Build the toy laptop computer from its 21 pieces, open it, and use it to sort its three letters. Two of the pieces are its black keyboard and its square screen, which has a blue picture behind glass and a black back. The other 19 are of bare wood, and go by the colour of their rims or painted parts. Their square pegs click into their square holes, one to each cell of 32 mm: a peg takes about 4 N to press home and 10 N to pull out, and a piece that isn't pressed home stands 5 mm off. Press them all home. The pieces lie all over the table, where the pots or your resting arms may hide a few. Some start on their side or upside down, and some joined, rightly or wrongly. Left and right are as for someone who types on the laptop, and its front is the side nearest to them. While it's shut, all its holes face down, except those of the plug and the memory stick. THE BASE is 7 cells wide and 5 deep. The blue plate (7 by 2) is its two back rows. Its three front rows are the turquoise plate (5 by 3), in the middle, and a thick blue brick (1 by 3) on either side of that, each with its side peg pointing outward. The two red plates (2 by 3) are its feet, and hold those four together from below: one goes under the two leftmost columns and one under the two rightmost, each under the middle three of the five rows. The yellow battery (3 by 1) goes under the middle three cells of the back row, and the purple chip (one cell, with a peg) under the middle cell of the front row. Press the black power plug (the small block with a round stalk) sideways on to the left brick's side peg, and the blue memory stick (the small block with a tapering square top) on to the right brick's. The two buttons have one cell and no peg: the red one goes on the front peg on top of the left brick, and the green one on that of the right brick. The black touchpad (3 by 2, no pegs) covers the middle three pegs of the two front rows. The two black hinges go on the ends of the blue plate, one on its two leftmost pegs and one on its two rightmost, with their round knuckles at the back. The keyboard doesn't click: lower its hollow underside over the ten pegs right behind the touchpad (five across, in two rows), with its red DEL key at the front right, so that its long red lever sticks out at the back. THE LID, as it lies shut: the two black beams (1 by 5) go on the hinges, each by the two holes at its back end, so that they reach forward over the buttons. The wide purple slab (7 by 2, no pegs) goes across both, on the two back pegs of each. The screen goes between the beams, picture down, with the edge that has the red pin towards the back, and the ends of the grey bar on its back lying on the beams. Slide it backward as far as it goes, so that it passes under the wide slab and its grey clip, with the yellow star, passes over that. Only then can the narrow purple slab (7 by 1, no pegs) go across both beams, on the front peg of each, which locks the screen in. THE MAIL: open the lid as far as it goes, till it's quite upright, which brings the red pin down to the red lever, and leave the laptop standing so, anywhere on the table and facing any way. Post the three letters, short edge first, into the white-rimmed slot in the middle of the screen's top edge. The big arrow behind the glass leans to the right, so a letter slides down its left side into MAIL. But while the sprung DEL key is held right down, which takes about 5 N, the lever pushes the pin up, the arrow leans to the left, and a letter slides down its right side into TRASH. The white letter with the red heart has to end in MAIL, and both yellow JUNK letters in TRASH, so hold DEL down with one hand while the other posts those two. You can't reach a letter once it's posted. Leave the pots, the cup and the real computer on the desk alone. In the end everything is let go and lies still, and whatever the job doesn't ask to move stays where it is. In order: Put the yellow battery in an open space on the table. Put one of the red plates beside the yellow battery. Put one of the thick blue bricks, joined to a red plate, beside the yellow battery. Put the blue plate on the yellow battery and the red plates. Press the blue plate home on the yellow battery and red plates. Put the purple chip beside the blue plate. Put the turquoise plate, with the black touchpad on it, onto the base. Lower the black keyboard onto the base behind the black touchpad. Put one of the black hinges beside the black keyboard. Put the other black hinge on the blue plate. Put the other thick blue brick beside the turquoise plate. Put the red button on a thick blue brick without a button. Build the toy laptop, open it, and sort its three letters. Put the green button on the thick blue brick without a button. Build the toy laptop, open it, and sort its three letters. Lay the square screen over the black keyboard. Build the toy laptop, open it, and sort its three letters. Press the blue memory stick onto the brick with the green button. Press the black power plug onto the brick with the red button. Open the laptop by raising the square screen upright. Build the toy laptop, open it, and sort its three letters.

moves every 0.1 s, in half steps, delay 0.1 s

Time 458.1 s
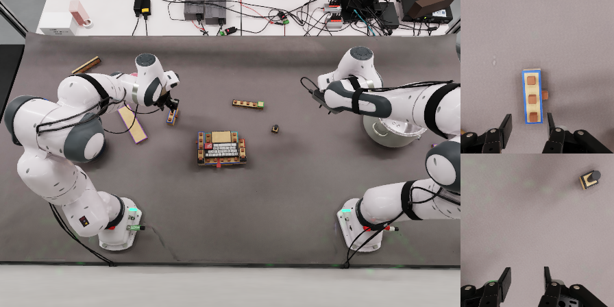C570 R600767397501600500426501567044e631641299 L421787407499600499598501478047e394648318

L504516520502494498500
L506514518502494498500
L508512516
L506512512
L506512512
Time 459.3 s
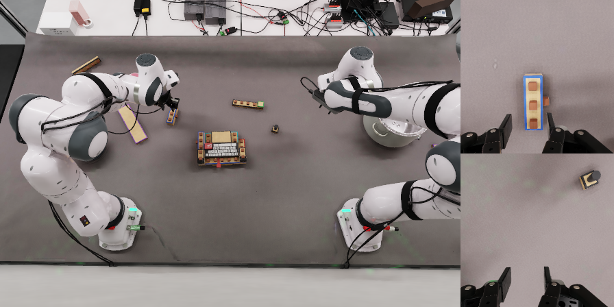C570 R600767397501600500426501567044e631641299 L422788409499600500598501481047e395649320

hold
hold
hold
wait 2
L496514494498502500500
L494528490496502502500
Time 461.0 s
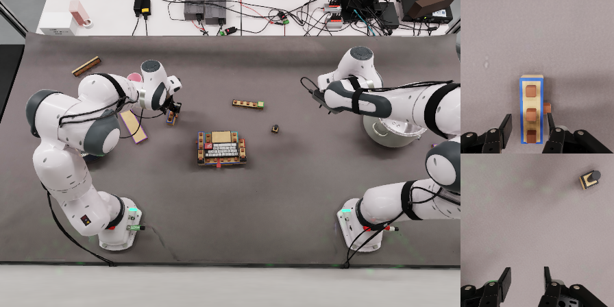C570 R600767397501600500426501567044e631641299 L422798409498600498598501482047e401653324

L502510506
L502506506
L502504504502502498500
L502502504
hold
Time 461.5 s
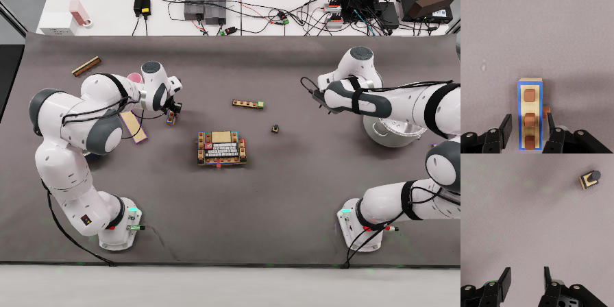C570 R600767397501600500426501567044e631641299 L422799409499600499598501483047e401654325

hold
hold
hold
hold
hold
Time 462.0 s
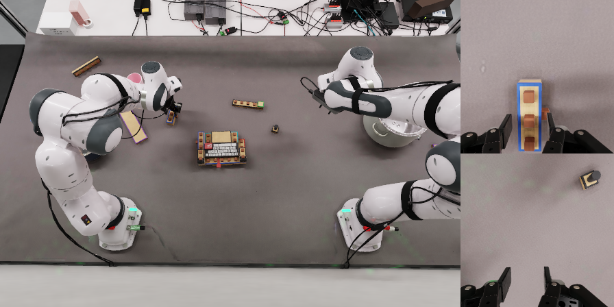C570 R600767397501600500426501567044e631641299 L422799410500600499598500482047e402654325

hold
hold
hold
L498500498500500500460
L498500498500500500460
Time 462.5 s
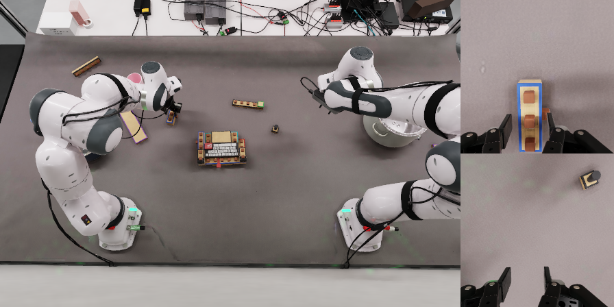C570 R600767397501600500426501567044e631641299 L422800410500600499598500481045e402654326

L498500498500500500460
L498500498500500500473
L500500498500500500487
L500500498500500500487
L500500498500500500487
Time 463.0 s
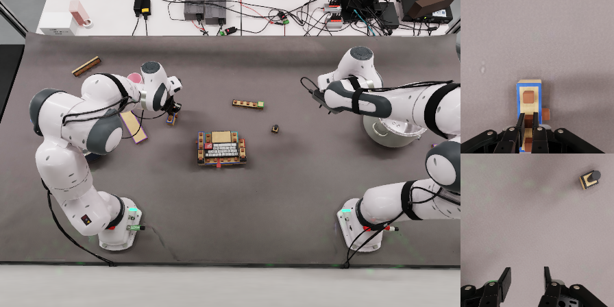C570 R600767397501600500426501567044e631641299 L422800410500600499598500481013e401653325

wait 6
L510468508504500496490
L520434516508500492490
L532402516508500490490
L540374510508502490490
L554370490504502494490
L562376468498500500490
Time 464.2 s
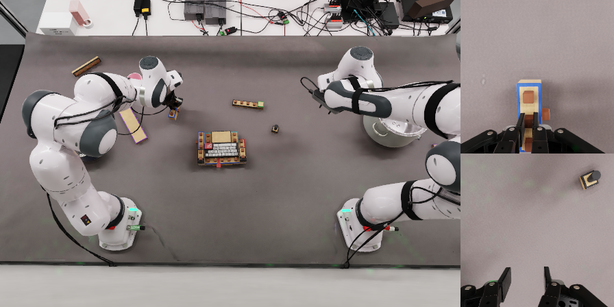C570 R600767397501600500426501567044e631641299 L428788414504600505598497479013e398651322

L572400454494496502490
L576424452494494506490
L572442456496492508490
L572456460496492508490
L574460462498492508490
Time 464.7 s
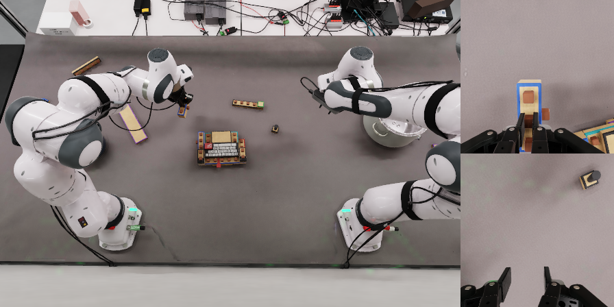C570 R600767397501600500426501567044e631641299 L444776407504600504598496482014e395647314

L578460462498492508490
L556466472498492508490
L558468474498492508490
L560472476498492508490
L570472474500490508490
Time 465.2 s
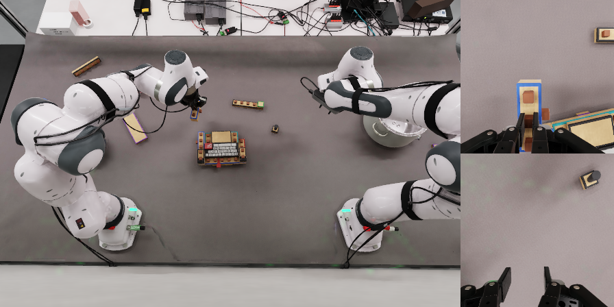C570 R600767397501600500426501567044e631641299 L458772401504600502599496485014e398647312

L560478480500492508490
L564484480500492510490
L566488480500492510490
L576488480500490510490
L564488484502492510490
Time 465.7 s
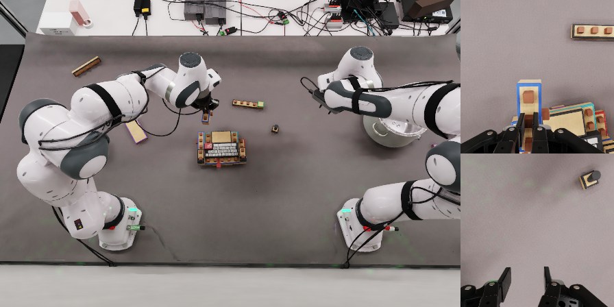C570 R600767397501600500426501567044e631641299 L472769395504600502599496489014e401648311

L568490484502492510490
L572492482502492508490
L578492478500490508490
L566494482500492508490
L568500480500490508490
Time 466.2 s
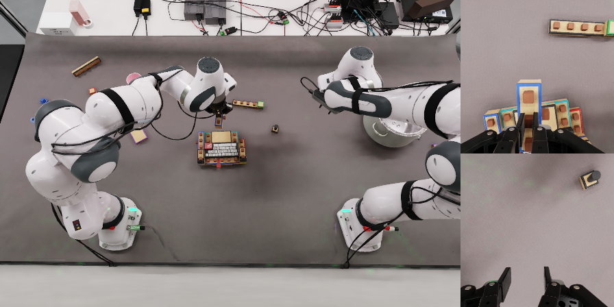C570 R600767397501600500426501567044e631641299 L486769389504600503600497491014e408650311

L572506476500490508490
L580510470498488508490e548532512
L570508474498490508490e542528512
L564518470498488510490
L550524476498488510490
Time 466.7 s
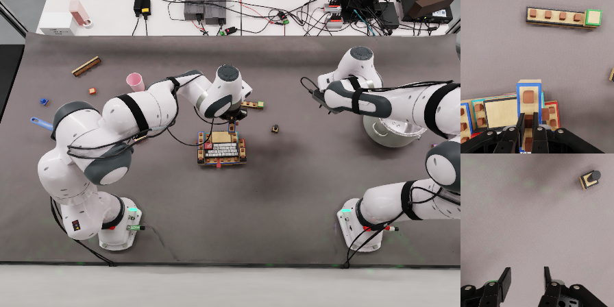C570 R600767397501600500426501567044e631641299 L500772382503600502600497495014e415654311

L542528476498488512490
L534522480498490510490
L528520482498490510490
L520516484498490508490
L516512486498490508490
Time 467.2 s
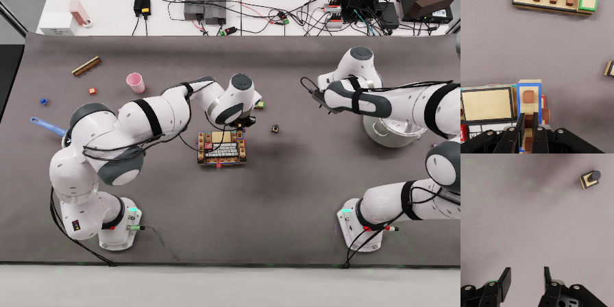C570 R600767397501600500426501567044e631641299 L507778377500600500600500499014e420659312

L512508486498492506490
L512506488498492506490
L510502490498492504490
L512502492500492504490
L514502494500492502490
